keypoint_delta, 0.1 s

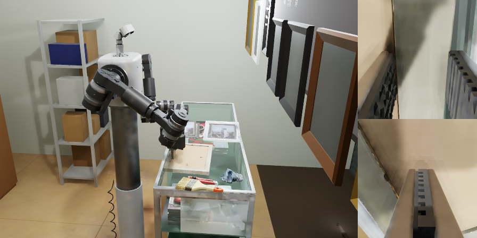R -31 821 1625, 3 100 -1, 85 -3 -53, 0. L -39 844 1775, 0 100 -1, -99 0 14, 24. Camera 877, 0 34 94, 100 0 0

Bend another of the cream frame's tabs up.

R534499478501500510489501498 L500500500524500496476500504
